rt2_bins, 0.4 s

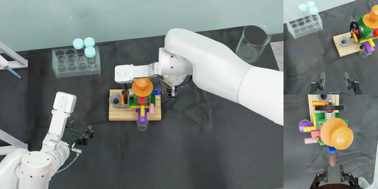R 542 -59 188, 27 -2 -96, 96 -9 27, 24. L 447 203 172, 66 -26 -71, -38 -93 0, 43. Camera 86 69 1083, 44 -5 -90, -11 -99 0

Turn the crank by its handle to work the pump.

0 131 127 115 128 128 128 167 128 128 128 128 128 128 101
